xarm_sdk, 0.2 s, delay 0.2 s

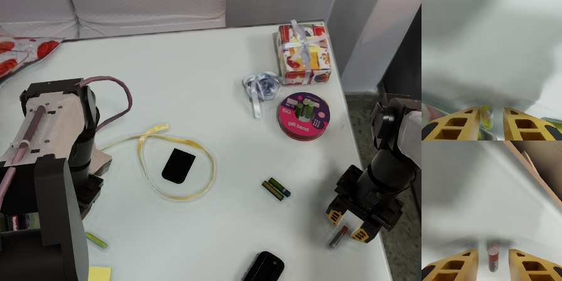R 283 -212 18, -23 25 -94, -72 -69 0, 24. L 349 249 15, -31 30 -90, -47 -87 -13, 18. Camera 60 32 786, 46 -4 -89, -9 -100 0
right.set_servo_cartesian([283.2, -212.0, 18.5, -179.8, 19.8, -45.9])
right.set_gripper_position(215)
left.set_servo_cartesian([348.9, 248.6, 14.5, -172.0, 24.4, -25.0])
left.set_gripper_position(162)

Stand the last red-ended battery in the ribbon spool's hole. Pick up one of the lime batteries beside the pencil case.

right.set_servo_cartesian([282.0, -211.7, 14.3, -180.3, 20.5, -46.1])
right.set_gripper_position(220)
left.set_servo_cartesian([351.1, 252.2, 15.5, -171.8, 24.0, -24.3])
left.set_gripper_position(153)
